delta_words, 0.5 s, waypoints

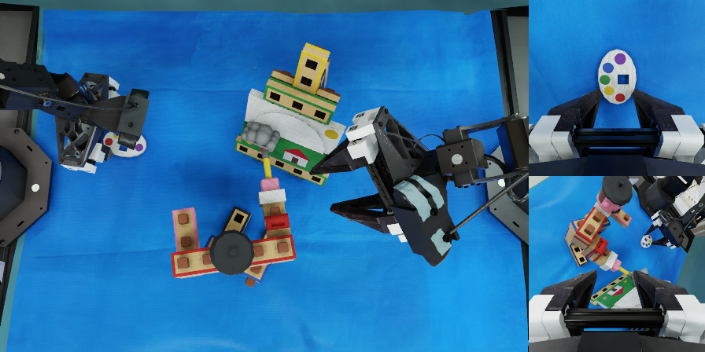R 89 544 112, -77 63 -8, -49 -51 71, 52. L -253 754 245, 16 99 -2, -18 1 -98, 45. Camera 770, 1 97 23, 100 -1 0

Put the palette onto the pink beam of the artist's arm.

R right 0 tipaway 0 close 1 L right 15 up 66 near 4 ccw 2 close 45
